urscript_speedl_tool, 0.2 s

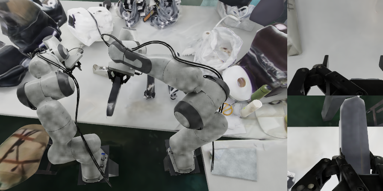R -181 785 525, -30 88 -35, -95 -26 17, 39. L -548 972 750, 17 98 -8, -45 0 -89, 88. Camera 1159, -2 87 49, 100 2 0

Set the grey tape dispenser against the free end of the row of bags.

speedl(in_tool([0.006, -0.036, -0.128, 0.25, 0.07, -0.06]), a=5) # right
rq_move(255) # right
speedl(in_tool([0.000, 0.000, 0.000, 0.00, 0.00, 0.00]), a=5) # left
rq_move(0) # left
